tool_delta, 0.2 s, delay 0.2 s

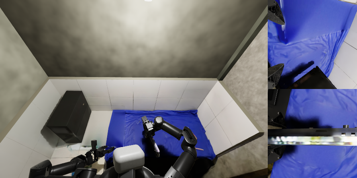R 172 1138 443, 16 99 4, 93 -17 34, 38. L -219 1217 377, 58 58 58, 80 -53 -28, 92. Camera 1367, 1 72 70, 100 -1 0

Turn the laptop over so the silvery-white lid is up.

R501502505465519448462 L500500500500500500500
